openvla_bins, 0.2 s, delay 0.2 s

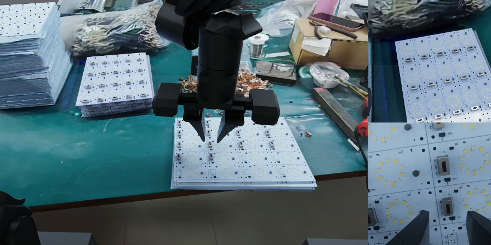R 48 24 426, 0 75 66, 99 8 -10, 21. L -205 -228 404, 2 -1 100, 100 2 -2, 86. Camera 364, 0 -75 -66

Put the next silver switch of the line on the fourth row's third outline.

129 103 165 128 155 152 63 128 128 128 128 128 128 255
